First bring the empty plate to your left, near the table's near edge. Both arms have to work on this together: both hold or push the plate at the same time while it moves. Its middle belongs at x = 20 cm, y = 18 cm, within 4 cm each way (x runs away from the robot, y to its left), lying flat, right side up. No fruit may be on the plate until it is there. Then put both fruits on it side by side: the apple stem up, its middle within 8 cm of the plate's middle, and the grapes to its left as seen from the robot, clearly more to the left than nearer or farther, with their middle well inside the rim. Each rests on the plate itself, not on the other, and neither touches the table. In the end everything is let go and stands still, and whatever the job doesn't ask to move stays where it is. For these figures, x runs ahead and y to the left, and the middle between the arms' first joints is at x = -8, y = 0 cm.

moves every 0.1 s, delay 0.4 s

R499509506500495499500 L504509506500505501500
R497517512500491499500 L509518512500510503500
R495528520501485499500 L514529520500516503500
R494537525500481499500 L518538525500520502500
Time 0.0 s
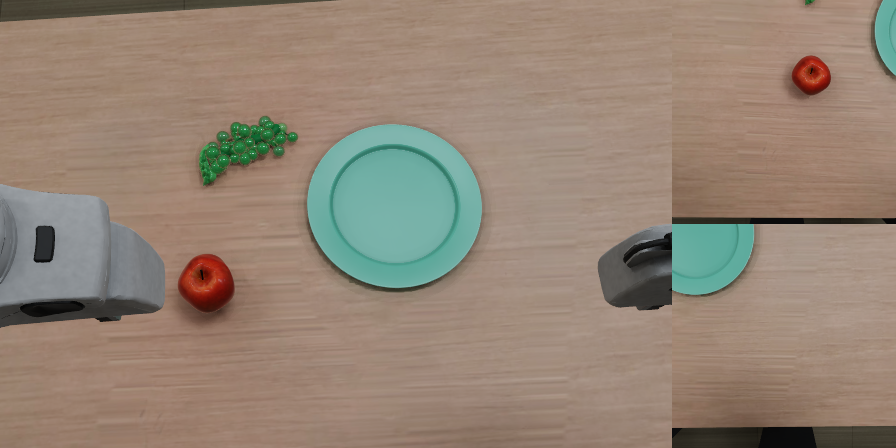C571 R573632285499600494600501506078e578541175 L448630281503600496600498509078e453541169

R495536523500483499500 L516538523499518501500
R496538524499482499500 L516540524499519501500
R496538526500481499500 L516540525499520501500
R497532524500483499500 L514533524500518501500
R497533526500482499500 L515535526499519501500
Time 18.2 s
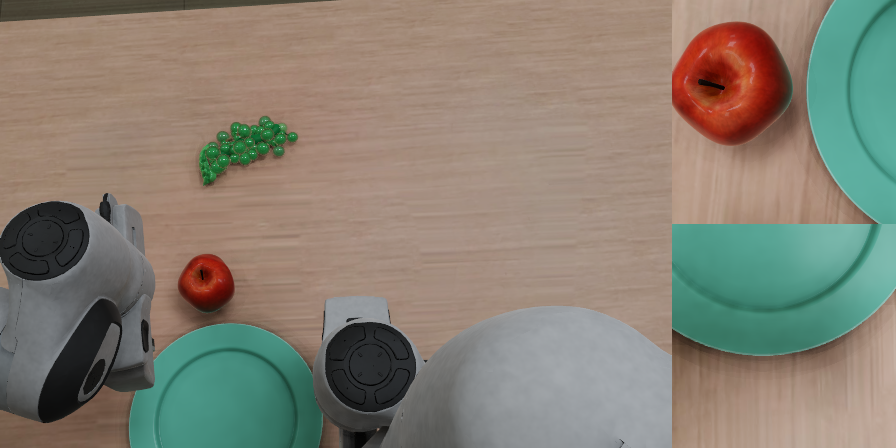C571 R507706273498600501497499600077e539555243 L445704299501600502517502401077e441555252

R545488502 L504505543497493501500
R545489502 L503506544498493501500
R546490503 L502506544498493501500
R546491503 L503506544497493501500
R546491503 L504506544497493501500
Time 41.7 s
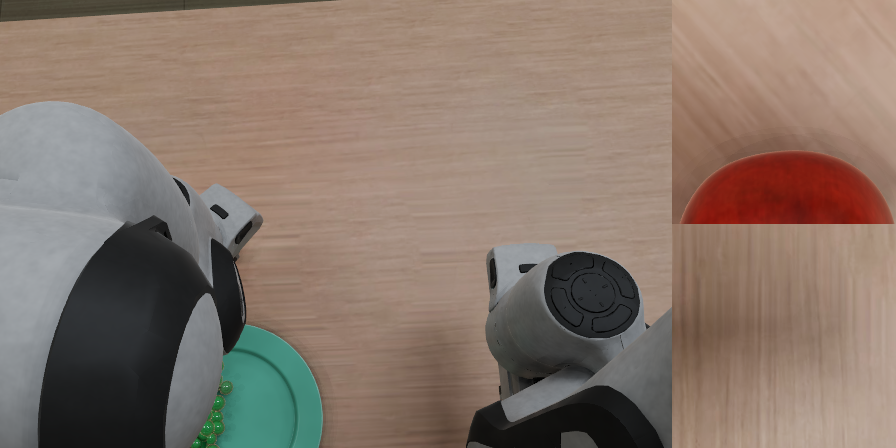C571 R549700284500600500496500600077e563548248 L460721309500600500562500579076e462570267

L501499500500499500493
L501499500500499500495
L501499500500500500495
L500499500500500500506
L500485499
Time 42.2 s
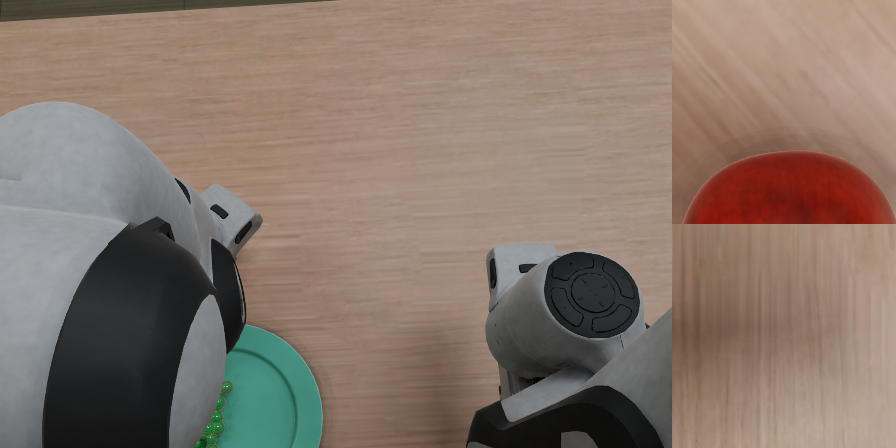C571 R549700284500600500496500600077e563548248 L460721309500600500562500579069e463570267

L500472498
L505454488
L511441478
L517445465
L521454456
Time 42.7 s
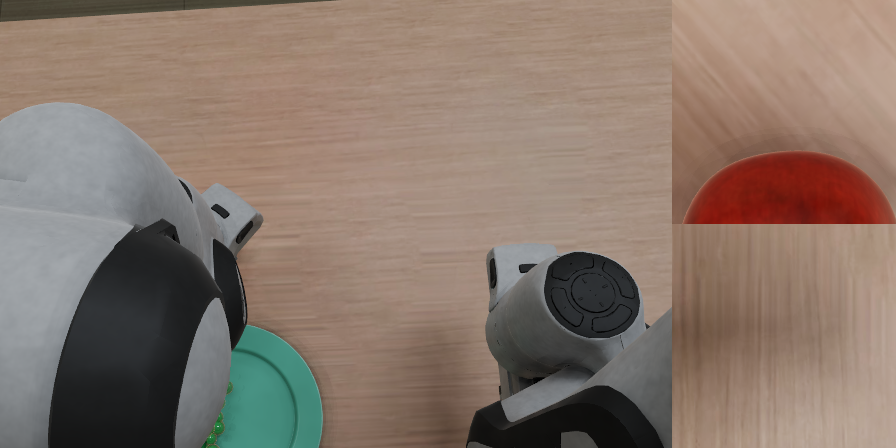C571 R549700284500600500496500600077e563548248 L460720310499600500561500579068e464569265

L520465452498500498500
L519477450497500499500
L518485450
L518489453
L520495454
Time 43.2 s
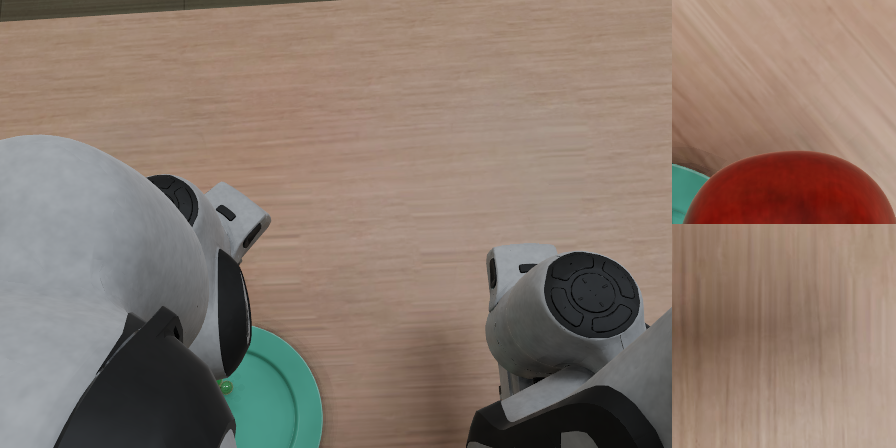C571 R549700284500600500496500600077e563548248 L464705303499600502562499579068e467557254

L521499455
L520501457
L519510459
L516516463
L513521468
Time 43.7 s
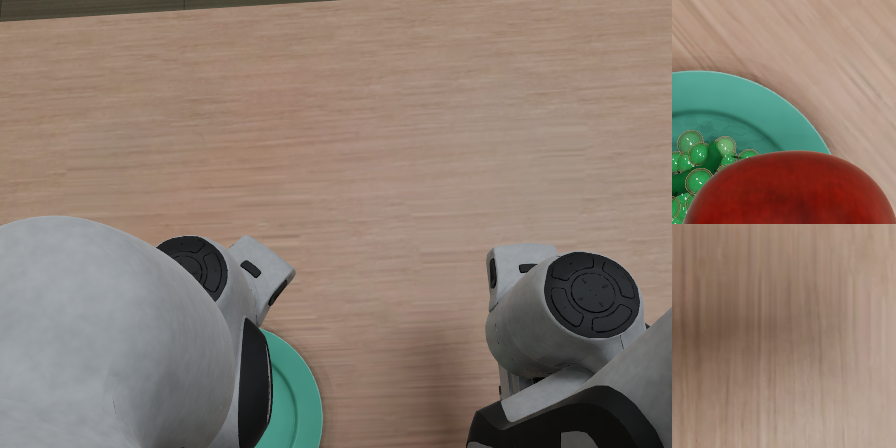C571 R549700284500600500496500600077e563548248 L472702286499600499562502579068e469551245

L508521479
L505525488
L504526495
L504526498
L505526500
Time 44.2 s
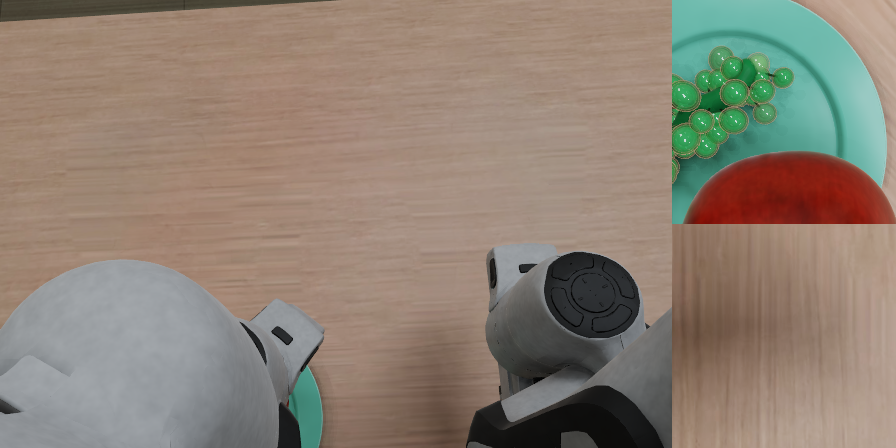C571 R549700284500600500496500600077e563548248 L479705271499600500563501578068e471552247

L505524501e495528530
L506521502
L505519502
L504518503
L503517503
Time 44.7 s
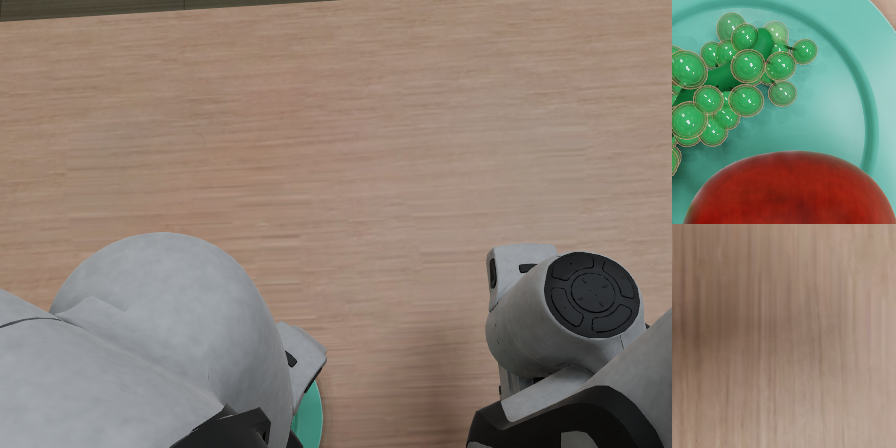C571 R549700284500600500496500600077e563548248 L480711267498600500562501579068e472559254

L503516503
L503513503
L503510503
L503508504
L502506504
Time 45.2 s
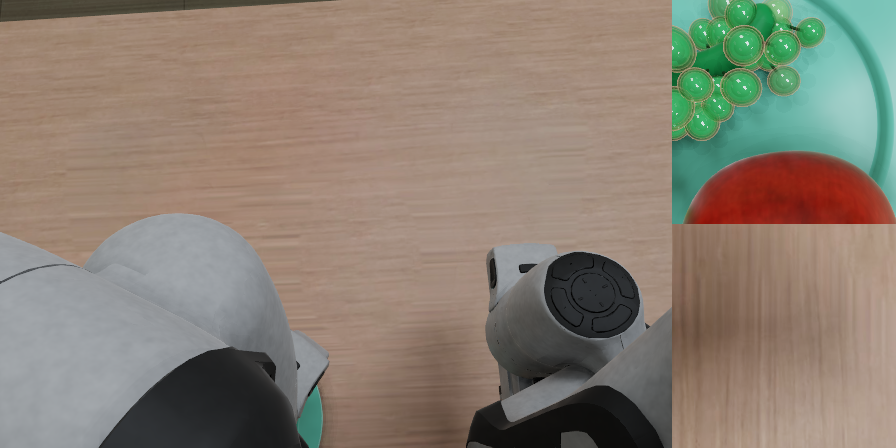C571 R549700284500600500496500600077e563548248 L481716267499600500561501580068e472564260

L501505504
L500504502
L500502501
hold
hold
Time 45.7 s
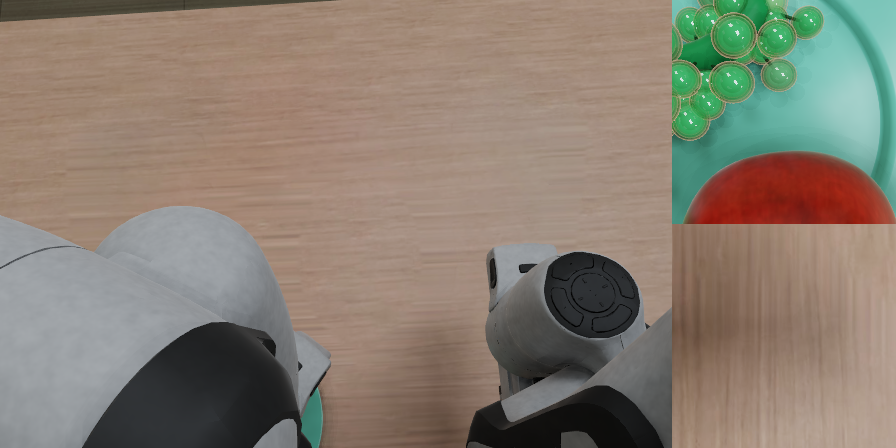C571 R549700284500600500496500600077e563548248 L481718267499600500561501579068e472567262

hold
L501500500500500500514
L501500500500500500510
L501495499500500500508
L500490499
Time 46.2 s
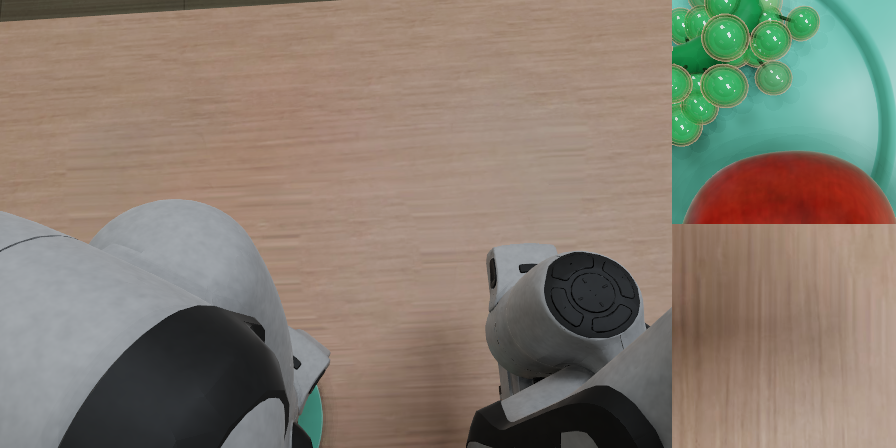C571 R549700284500600500496500600077e563548248 L481719268500600500561501579068e471568263

L500481499
L500471499
L500450498
L501432496
L503417493
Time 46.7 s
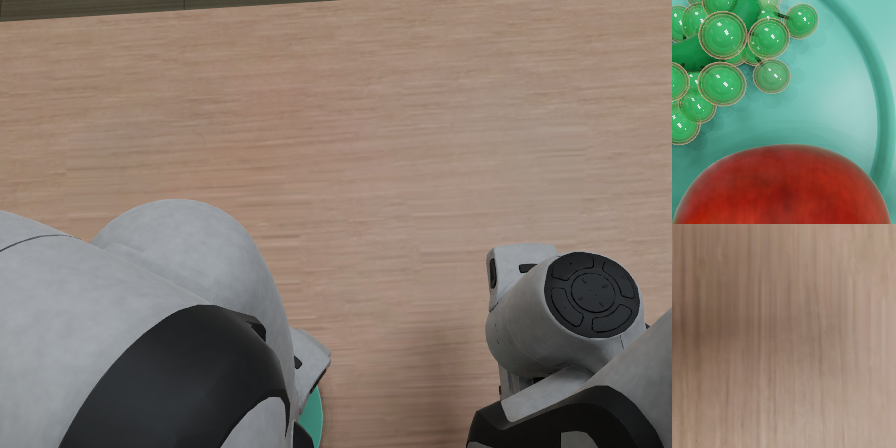C571 R549700284500600500496500600077e563548248 L481719268500600500561500579077e471567262

L502430492
L506426487e478436387
L506445484499498497500
L503462483498498498500e473469440
L503474482497497497500
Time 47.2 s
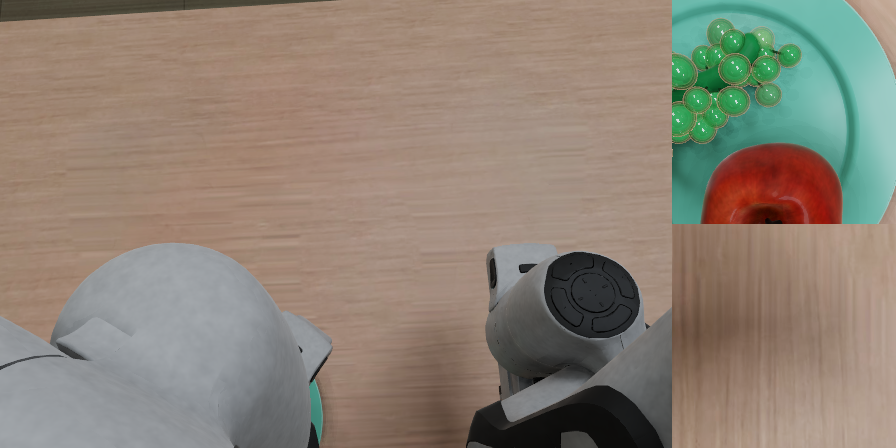C571 R549700284500600500496500600077e563548248 L481706270498600500562501579077e473555248

L503485481497497497500
L501491484497498498500
L500494486497498499500
L501494488497498499500
L502494490498498498500
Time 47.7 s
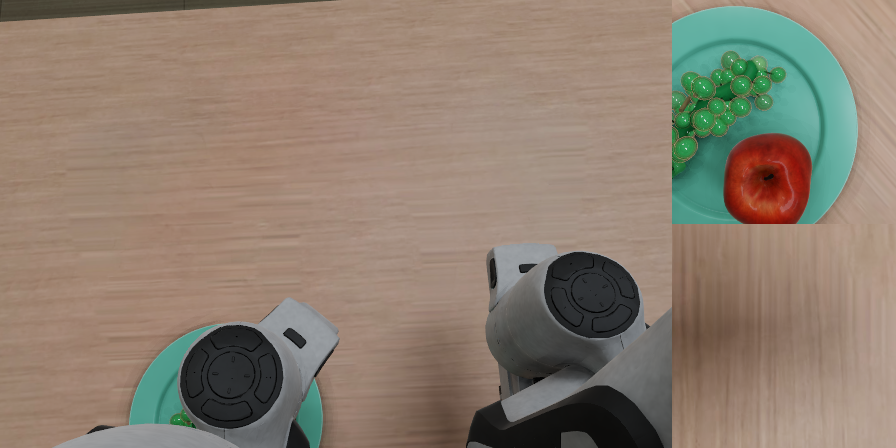C571 R549700284500600500496500600077e563548248 L483692270498600503563499578077e472542226

L502495493
L501496496
hold
hold
L499501502
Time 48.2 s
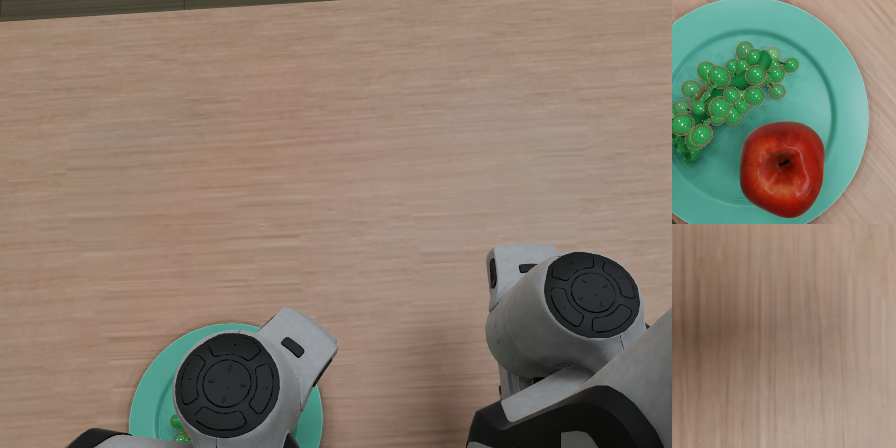C571 R549700284500600500496500600077e563548248 L483691267499600500562500578077e470540224

L500502502
L500502502
L500502502
L500502502
L499502503
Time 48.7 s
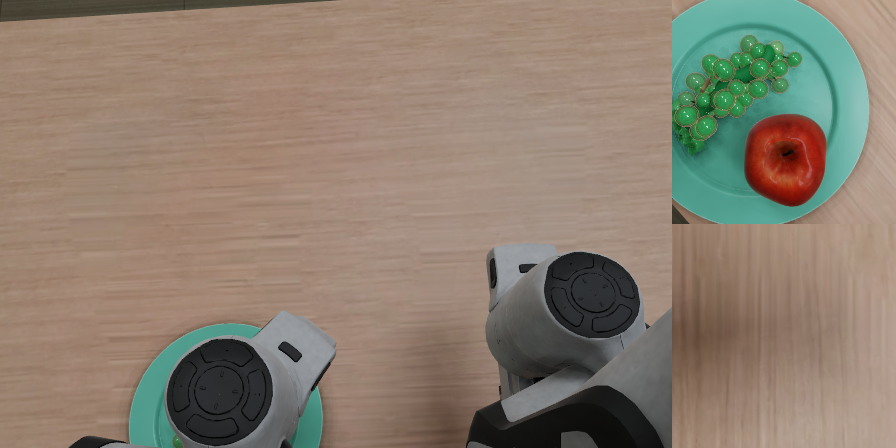C571 R549700284500600500496500600077e563548248 L483689266500600500561500579077e468540222

L499502503
L499502503
L500502502
L500502502
L500502501
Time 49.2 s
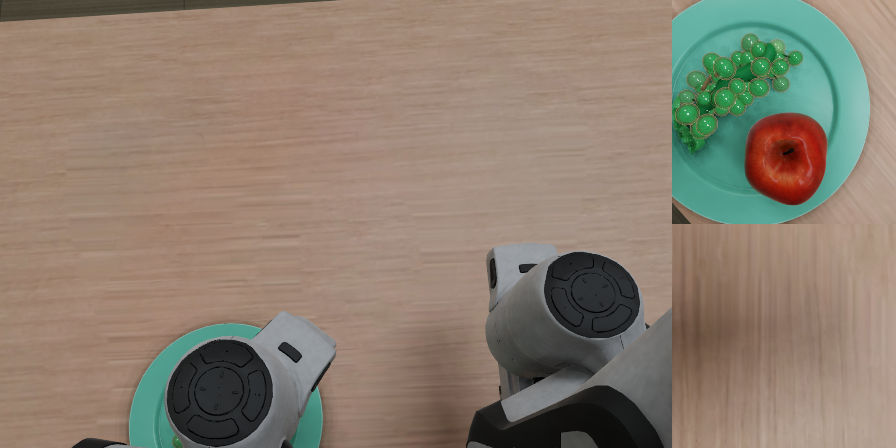C571 R549700284500600500496500600077e563548248 L483689266501600500561500580077e468540222

hold
hold
hold
hold
hold
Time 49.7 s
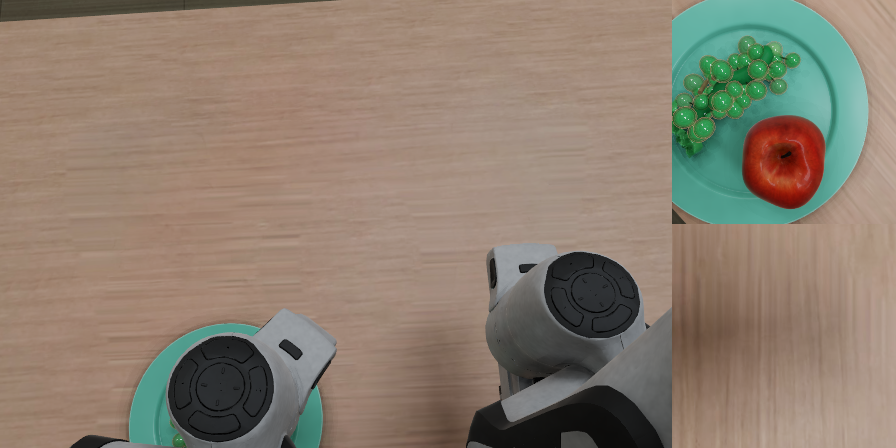C571 R549700284500600500496500600077e563548248 L483690266500600500561500579077e469540223

hold
hold
hold
hold
hold
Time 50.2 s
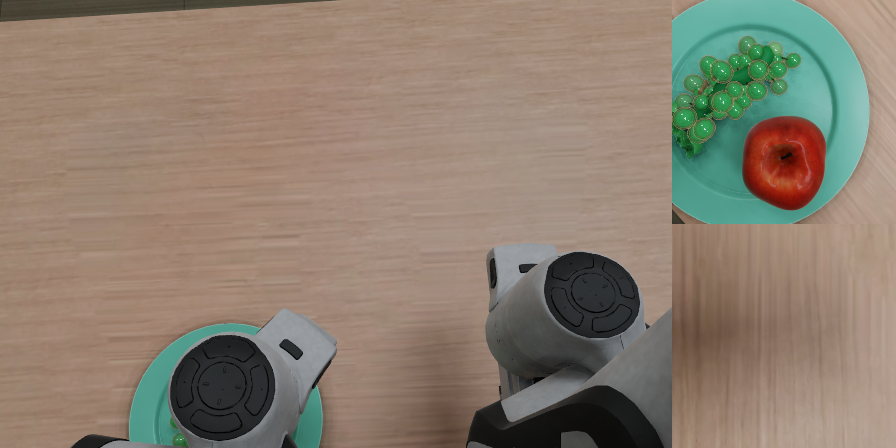C571 R549700284500600500496500600077e563548248 L483690266500600500561500579077e469540223

hold
hold
hold
hold
hold
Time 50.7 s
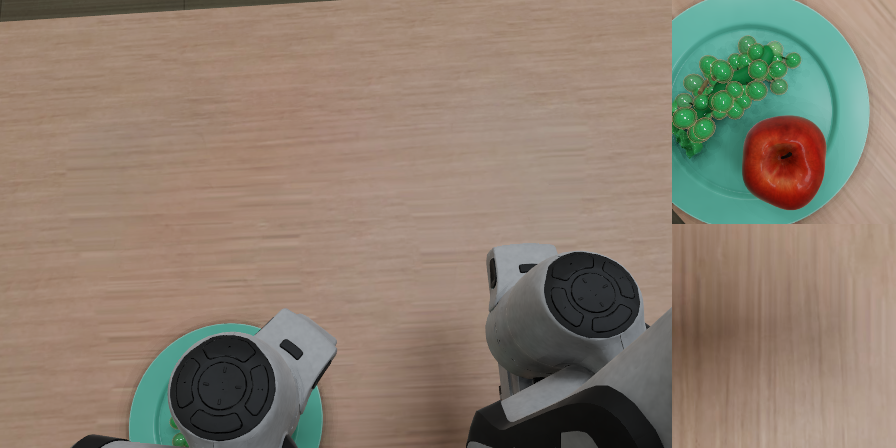C571 R549700284500600500496500600077e563548248 L483690266500600500561500579077e469540223

done
